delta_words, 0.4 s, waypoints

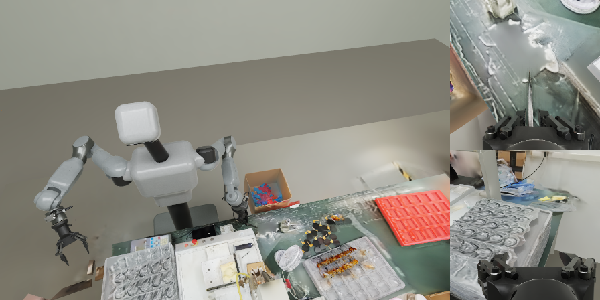R -679 1187 337, 46 58 -67, -82 -1 -58, 89. L 143 1528 653, 35 93 -14, -37 0 -93, 22. Camera 1547, 0 77 64, 100 0 0

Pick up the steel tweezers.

L left 1 down 11 away 1 tipaway 0 close 1
